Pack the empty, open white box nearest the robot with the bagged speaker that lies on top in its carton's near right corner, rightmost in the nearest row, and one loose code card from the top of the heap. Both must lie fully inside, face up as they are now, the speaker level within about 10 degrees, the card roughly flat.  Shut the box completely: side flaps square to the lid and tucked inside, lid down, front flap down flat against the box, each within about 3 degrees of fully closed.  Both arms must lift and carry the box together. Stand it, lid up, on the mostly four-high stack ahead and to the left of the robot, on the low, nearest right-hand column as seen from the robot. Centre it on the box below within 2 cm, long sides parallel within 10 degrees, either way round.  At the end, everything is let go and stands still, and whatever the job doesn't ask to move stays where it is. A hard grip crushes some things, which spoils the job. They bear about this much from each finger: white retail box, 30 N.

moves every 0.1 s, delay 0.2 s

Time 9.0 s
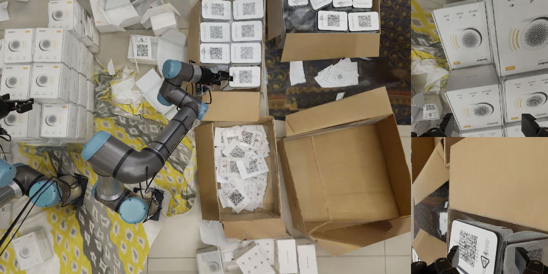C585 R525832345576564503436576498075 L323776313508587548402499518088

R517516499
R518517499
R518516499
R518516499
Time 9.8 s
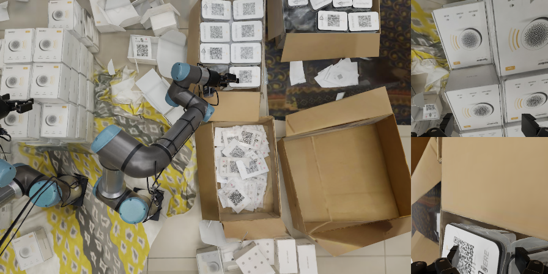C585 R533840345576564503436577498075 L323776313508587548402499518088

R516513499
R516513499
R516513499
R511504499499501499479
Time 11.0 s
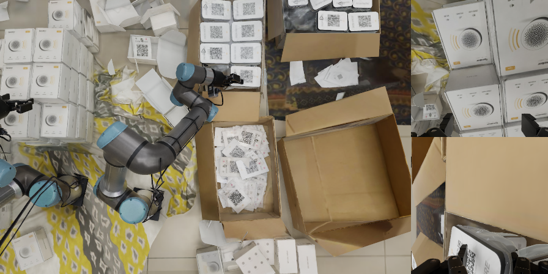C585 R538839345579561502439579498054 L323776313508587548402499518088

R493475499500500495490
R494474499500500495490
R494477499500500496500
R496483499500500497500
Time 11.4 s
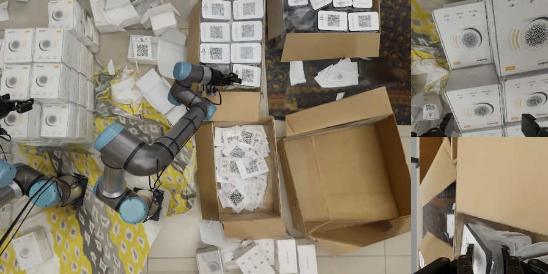C585 R536833345582558503442582498036 L323776313508587548402499518088

R497489499
R498493499
R499496499
R499497500
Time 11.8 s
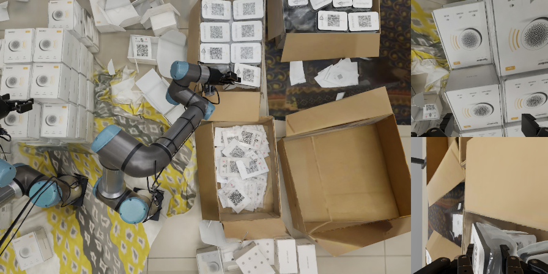C585 R536830345583556503444583498036 L323776313508587548402499518088

R500498500
hold
hold
hold
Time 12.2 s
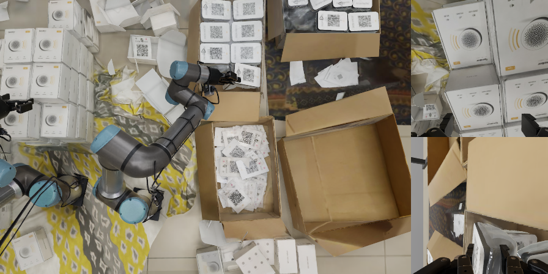C585 R535829345583556503444583498036 L323776313508587548402499518088

hold
R500498500500500500481
R500496500500500500481
R500494500500500500463
R500492500500500500463
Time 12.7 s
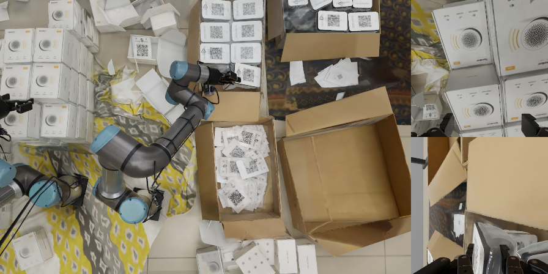C585 R535829345583556502444583498036 L323776313508587548402499518088

R500487500500500500472
R499483500500500500475
R498479500500500501475
R498481500500500501475
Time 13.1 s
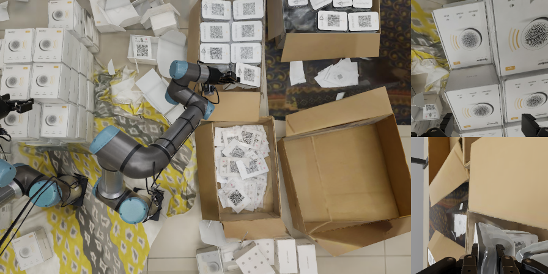C585 R535827345583556502444583498025 L323776313508587548402499518088

R497479501
R497479501
R496477501501500501490
R496476501
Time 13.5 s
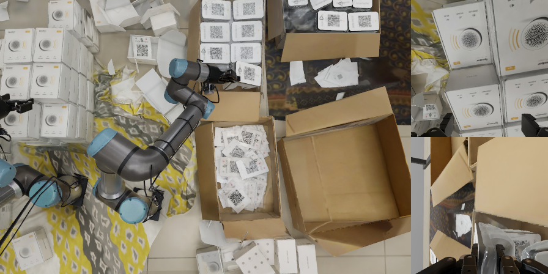C585 R535822345582557502443582497025 L323776313508587548402499518088

R495475500501500502490
R496478500
R495478500
R495477501500500502490
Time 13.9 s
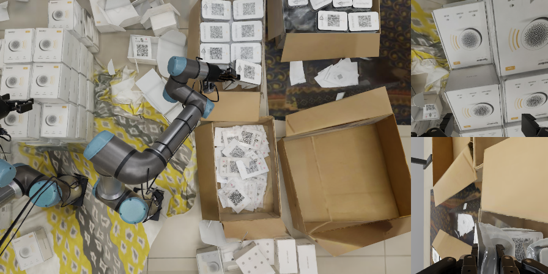C585 R534816345581558503442582498025 L323776313508587548402499518088

R495476501
R495476501
R495475501500500502490
R496478500
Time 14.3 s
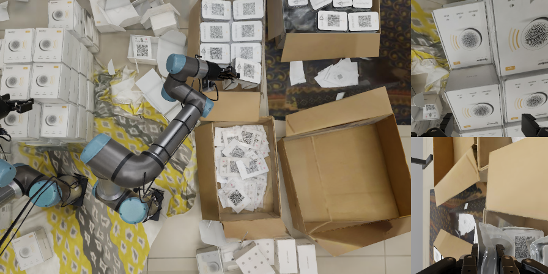C585 R533811345581559502441581498025 L323776313508587548402499518088

R497483500
R498489500
R499494501
R499496501
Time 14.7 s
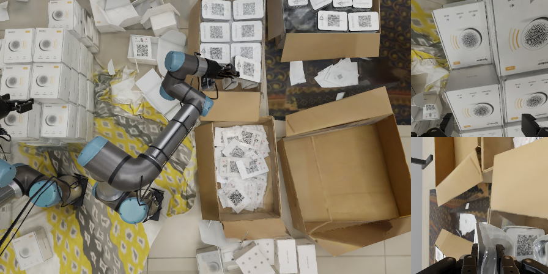C585 R532806345580560502440580497025 L323776313508587548402499518088

R500498501
hold
hold
hold
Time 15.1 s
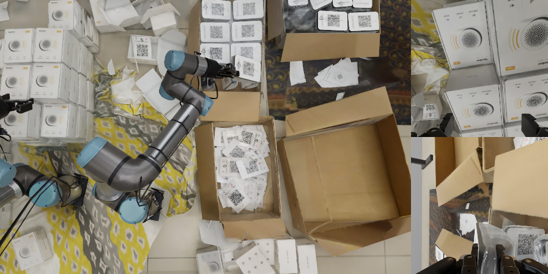C585 R532805345580560502440580498025 L323776313508587548402499518088

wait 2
R497501501
R489502503501501502490
R476503507502502504490
R461504510502503506490
R444503513503505508490
R429503514502507510490
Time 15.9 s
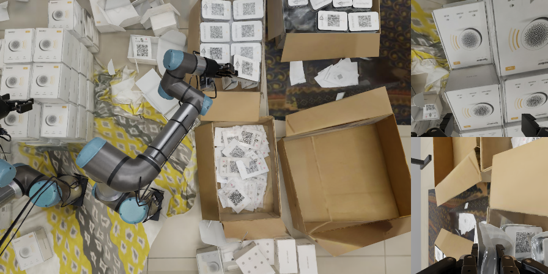C585 R528806346579562502438579499025 L323776313508587548402499518088

R415502512502508511490
R404501508501510511490
R396498501501511510490
R392496494500513509490
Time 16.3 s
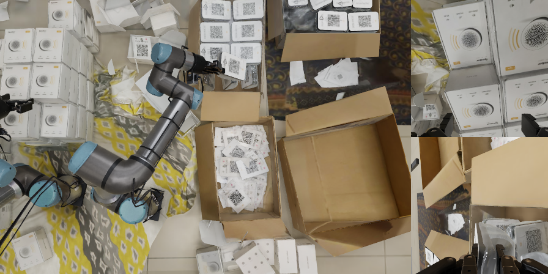C585 R511807349573568499432573504025 L323776313508587548402499518088

R391492486499513507490
R393489479498513505490
R398487472497513503490
R405485468497512501490
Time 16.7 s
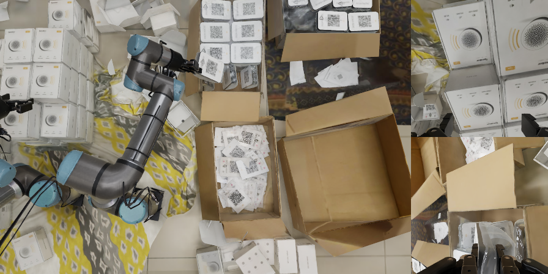C585 R485806348567574492427568512025 L323776313508587548402499518088

R416484466497511500490
R428484467497510499490
R443485471497508498490
R459488477498506498490
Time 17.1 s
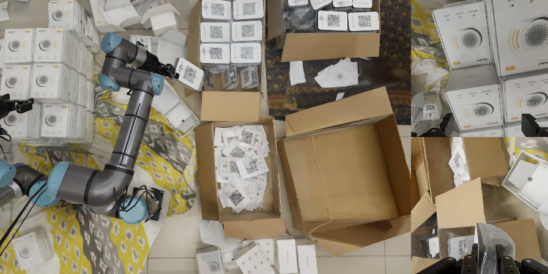C585 R462802340565574484428567517025 L323776313508587548402499518088

R474492484498504499490
R486495491
R493497495
R497499497
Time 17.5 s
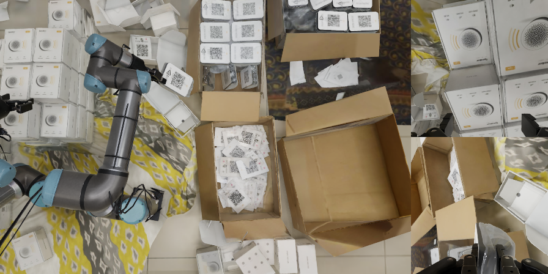C585 R453800334565573479430568519025 L323776313508587548402499518088

R498499499
R499500499
hold
hold
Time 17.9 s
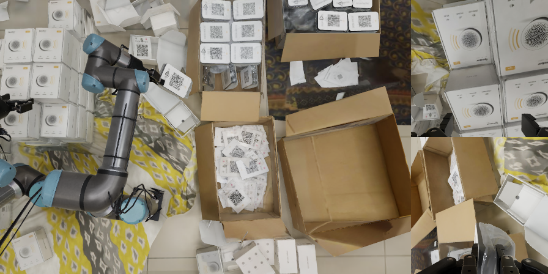C585 R452799334565573478430568520025 L323776313508587548402499518088

hold
R501506498500501499490
R501522491499506499490
R501544481498513497490
R500567468496521496490
R500586455494527493490
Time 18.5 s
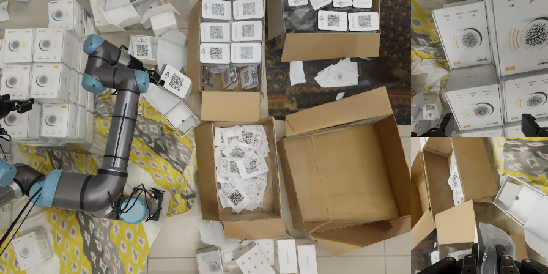C585 R452802333565572477431569521025 L323776313508587548402499518088

R499593445493531491490
R498591440493531489490
R497580442493528489490
R498562452494521490490
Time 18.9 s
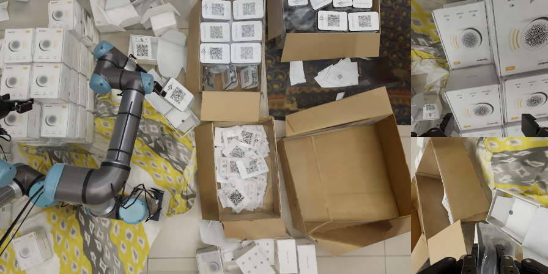C585 R452822322562567459441574533025 L323776313508587548402499518088

R498541467496514493490
R499524480497508496490
R500513489498504498490
R501507494
